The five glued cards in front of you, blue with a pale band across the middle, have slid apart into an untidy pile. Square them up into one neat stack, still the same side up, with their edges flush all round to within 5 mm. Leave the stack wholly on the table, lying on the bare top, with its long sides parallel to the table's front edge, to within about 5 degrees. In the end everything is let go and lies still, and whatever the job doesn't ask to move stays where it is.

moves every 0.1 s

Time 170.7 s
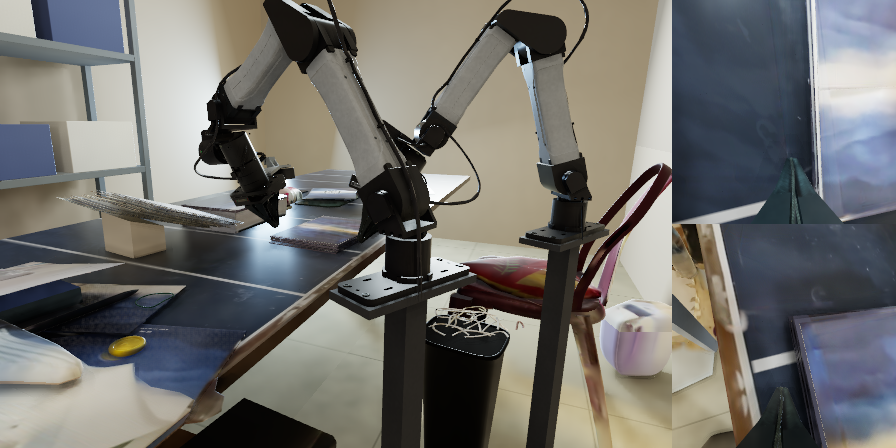C514 R515553450445573460424475560000 L470550468540589521583475450000

R516475530498495505500 L515488528
R517477528498494506500 L514490531501497499500
R517478527497493507500 L514493531501497499500
R517479530497493508500 L516496533501497498500
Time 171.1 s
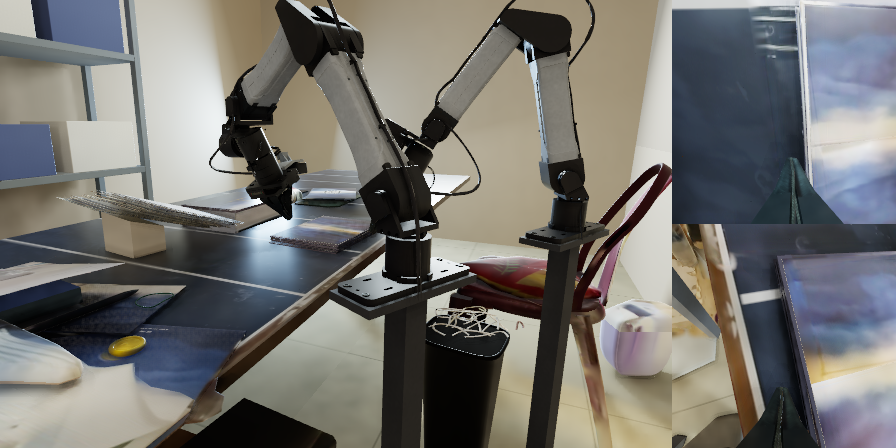C514 R522552462446575461424477561000 L475549477541589521583474450000

R515480528498493508500 L514497535502497499500
R514481524498493508500 L512497534503497499500
R508480513498493509500 L507496525503497500500
R505481509498493509500 L504496521503496500500
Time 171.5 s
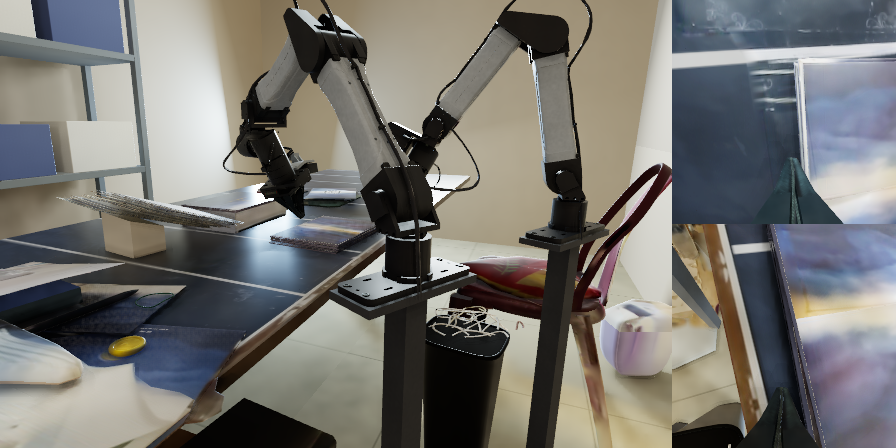C514 R527552472447575460424478561000 L481550485542588521582473450000

R504481508498493509500 L502496520503497500500
R503481509498494509500 L501496521503497500500
R502481510498495509500 L502496520504498500500
R499481507499495510500 L502496517503498500500
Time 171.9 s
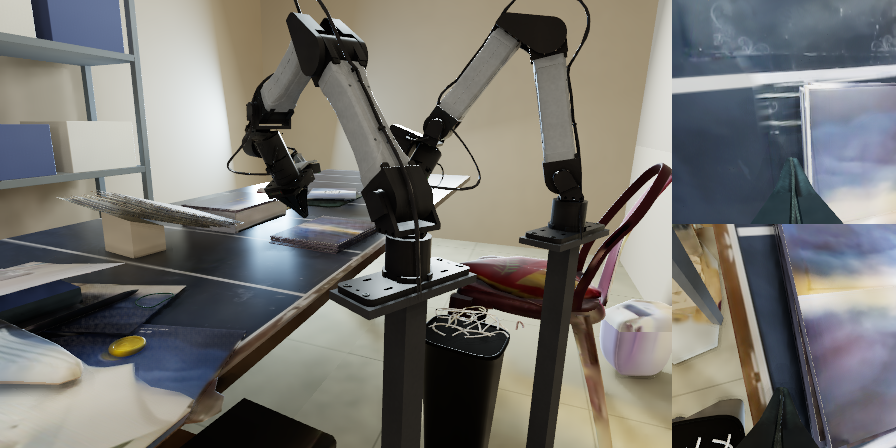C514 R530553475448574459422479559000 L483550489542588523583473451000

R498482505499495510500 L501495515503499501500
R497482505499495509500 L500495515503499501500
R498483506498496509500 L500495514503499501500
R498483506498496508500 L500496514503499501500
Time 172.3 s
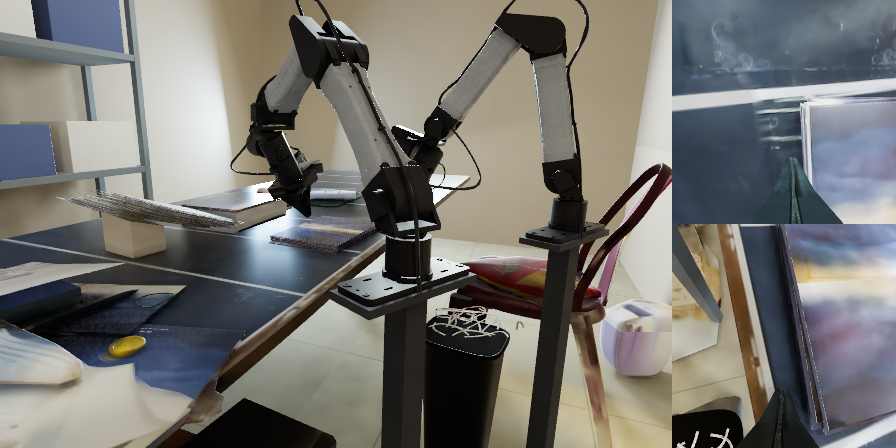C514 R531553477448574458422478559000 L484551492542588523583473451000

R496483504498497508500 L499495512503499501500
R494483501498496508500 L498495510503499501500
R492482500499497509500 L497494508503499501500
R492482500499497509500 L496494507
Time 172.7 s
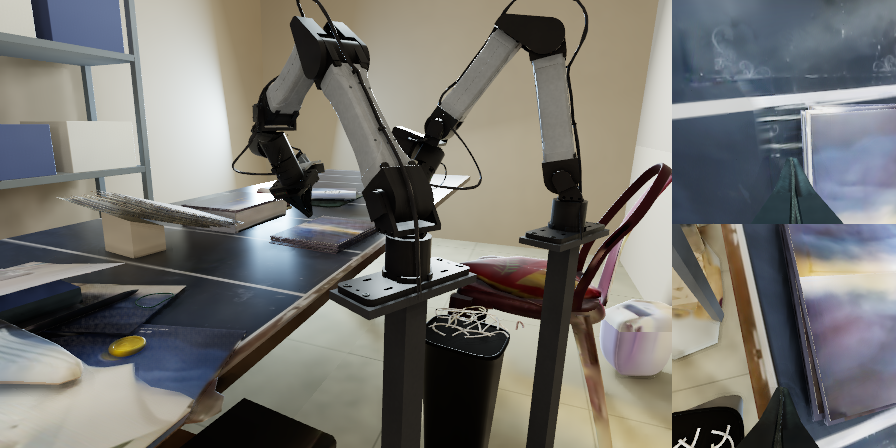C514 R532553478448574458422478558000 L485551493542588524583474451000

R492482500499497509500 L496494507
R491482500499497509500 L496494506
R492483501499498508500 L497495506
R492485501500498507500 L498497504
